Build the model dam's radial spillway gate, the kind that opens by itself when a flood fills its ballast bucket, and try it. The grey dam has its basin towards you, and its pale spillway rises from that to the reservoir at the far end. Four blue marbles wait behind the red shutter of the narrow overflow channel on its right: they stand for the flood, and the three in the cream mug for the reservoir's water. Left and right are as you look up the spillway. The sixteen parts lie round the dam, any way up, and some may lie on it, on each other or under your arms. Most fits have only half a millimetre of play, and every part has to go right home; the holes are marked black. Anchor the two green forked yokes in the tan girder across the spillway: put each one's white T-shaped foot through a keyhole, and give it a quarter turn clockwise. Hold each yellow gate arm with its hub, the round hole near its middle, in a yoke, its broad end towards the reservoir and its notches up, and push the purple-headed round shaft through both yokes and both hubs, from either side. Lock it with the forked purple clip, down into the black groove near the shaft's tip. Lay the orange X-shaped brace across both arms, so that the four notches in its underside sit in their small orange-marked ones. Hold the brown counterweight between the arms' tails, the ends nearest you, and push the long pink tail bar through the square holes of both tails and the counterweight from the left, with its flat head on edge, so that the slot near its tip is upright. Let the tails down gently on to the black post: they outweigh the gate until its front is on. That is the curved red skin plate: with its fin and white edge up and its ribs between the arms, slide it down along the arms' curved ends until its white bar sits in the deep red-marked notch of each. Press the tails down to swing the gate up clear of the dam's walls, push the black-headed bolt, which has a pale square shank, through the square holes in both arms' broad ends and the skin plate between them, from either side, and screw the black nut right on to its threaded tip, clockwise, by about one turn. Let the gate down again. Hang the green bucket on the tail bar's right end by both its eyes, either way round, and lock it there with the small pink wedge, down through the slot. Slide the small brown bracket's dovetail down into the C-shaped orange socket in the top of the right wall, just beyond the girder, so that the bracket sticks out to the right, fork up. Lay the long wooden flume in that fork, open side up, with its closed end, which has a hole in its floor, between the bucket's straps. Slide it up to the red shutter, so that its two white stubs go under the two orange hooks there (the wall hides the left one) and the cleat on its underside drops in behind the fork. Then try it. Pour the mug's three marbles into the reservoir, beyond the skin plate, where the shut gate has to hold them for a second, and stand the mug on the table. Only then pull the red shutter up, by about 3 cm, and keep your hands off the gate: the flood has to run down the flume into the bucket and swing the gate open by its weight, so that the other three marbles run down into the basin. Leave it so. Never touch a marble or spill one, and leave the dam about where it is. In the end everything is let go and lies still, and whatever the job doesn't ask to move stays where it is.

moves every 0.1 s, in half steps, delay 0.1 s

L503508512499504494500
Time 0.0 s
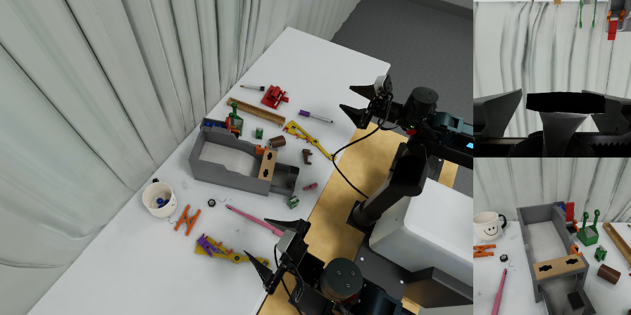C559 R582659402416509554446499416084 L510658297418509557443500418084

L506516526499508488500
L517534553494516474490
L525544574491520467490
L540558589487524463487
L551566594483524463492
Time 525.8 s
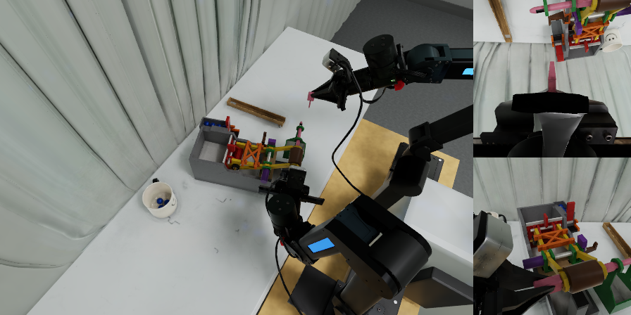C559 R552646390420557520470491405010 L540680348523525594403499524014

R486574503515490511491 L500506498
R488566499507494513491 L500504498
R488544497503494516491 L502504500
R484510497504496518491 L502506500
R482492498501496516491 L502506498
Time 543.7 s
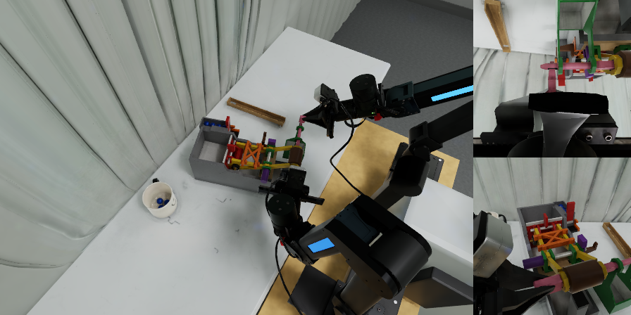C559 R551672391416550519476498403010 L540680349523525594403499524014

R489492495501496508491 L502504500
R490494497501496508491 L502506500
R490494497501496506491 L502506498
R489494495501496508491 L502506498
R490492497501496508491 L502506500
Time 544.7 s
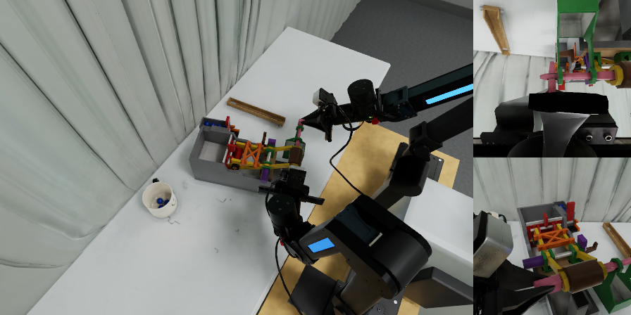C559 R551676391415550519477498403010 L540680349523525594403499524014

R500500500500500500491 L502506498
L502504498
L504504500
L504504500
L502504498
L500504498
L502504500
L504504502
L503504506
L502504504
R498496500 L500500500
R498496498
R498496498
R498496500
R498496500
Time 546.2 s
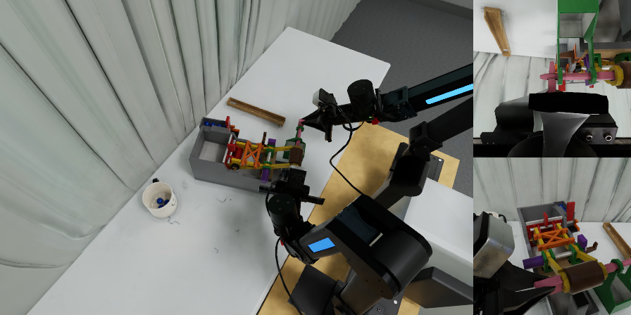C559 R551676391416550520476498403010 L541680349523526594403500524014

R498496500500500502514 L500502500500500500514
R498496500500500502510 L500502500500500500510
R498496498500500502506 L500502500500500500507
R498496500
R498496500
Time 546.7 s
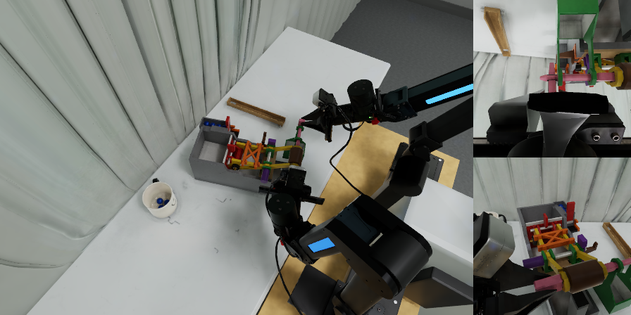C559 R551676391416550519476498403020 L540681349523526594403500524023

R498496500
R498496500
R498496500
R500496500 L500498498
R502494500 L500498496
R514486497 L496494480
R528482493 L493490467
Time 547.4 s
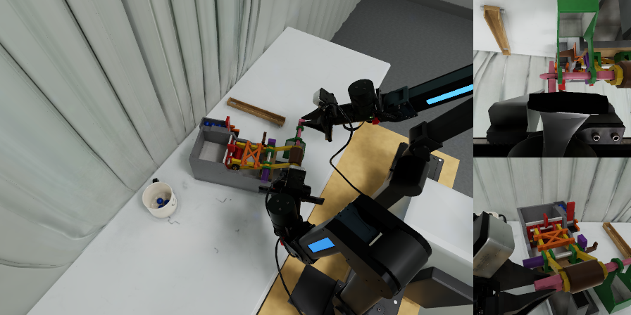C559 R551675391415549520476498403020 L540680348523526594403500523023

R532482495488506497500 L494480458500502500509
R530484497478512496500 L496472458498502500509
R509488509457526496500 L479466468496492498515
R490490519444536497500 L462466475491482495511
R480494526436546498506 L423468475487462493508
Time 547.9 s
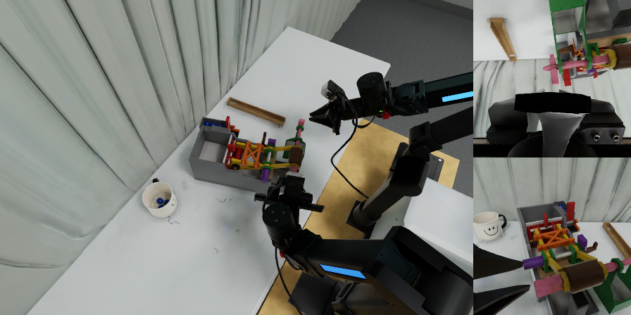C559 R556671391418553520468486406020 L536674341520526595402499521037

R476498526432550498506 L395472469483446491500
R474500528432554498507 L381474453481436490500
R475502530434556498500 L382472438483432488500
R477504532436558500505 L390470420485432487500
R479506532438562500500 L399470409487430489500
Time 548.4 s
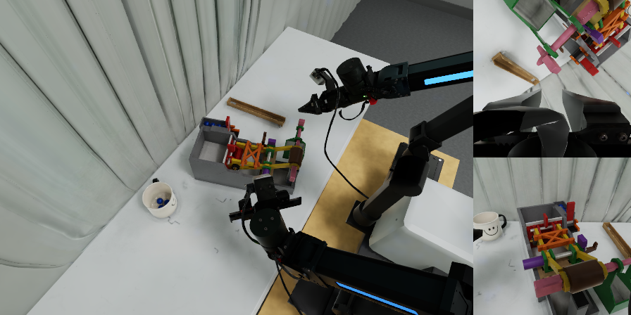C559 R549670399429567521434445450029 L510665330476537590404503473044

R479508532438564498505 L414466397487430489500
R479510534440566497500 L426462388489430489500
R483514536444566497505 L443460377491430491500
R485516535445568497500 L456462369491430491500
R485518535447570495505 L477460363491430491500
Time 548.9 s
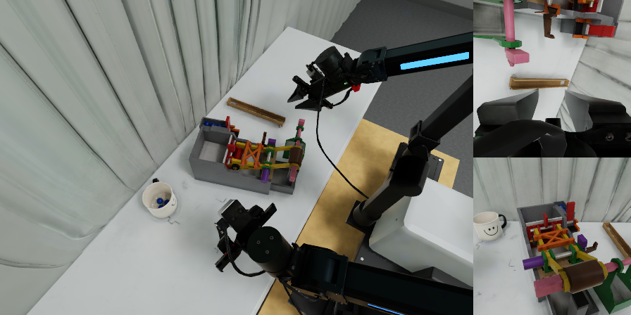C559 R543672406440578520424437517037 L491655303434547559435503424044

R487520535449572495500 L491458360491430493500
R491524535451574494500 L507478379493440495500
R493526535451574494500 L515498396496448496500
R493528535455576494506 L514514434498466496500
R495528535455578492506 L509524463500480498500
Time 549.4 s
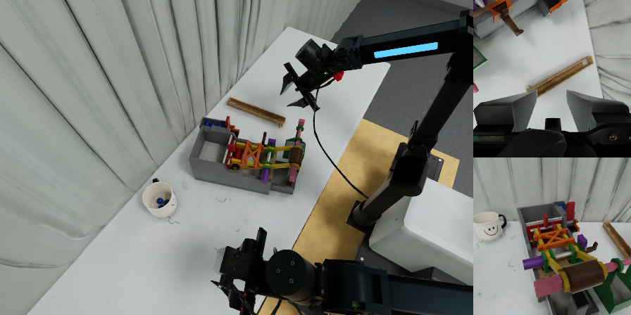C559 R539677415453586518450457575042 L490649276416551519477499403044

R497536532457578492506 L505516486500492498500
R501542532459578490500 L499500494
R503566530463580489500 L500494498
R505584530465580489500 L500494498
R506600526469576489500 L500494498
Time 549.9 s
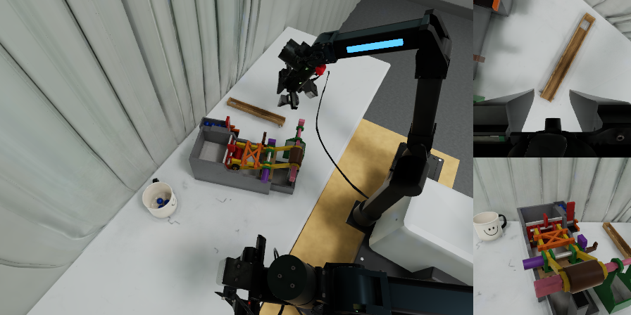C559 R536684422466593515499484599049 L491652273417553514483499402044

R508606523471572491500 L500494498
R507582515479554492500 L500492498
R507554509488536495500 L500494498
R504524504494518497500 L500494498
R506512501496508496500 L500494498
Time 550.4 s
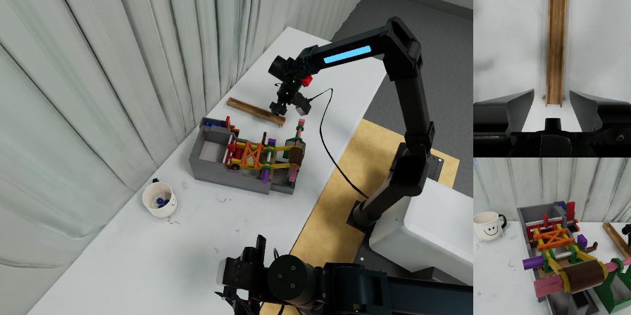C559 R536705427478597511545500589049 L491652273417553514483499402044

R508508499 L500494498
R508508497 L500494498
R508508495 L500494500
R508508495 L498496500
R508508495
R510508495
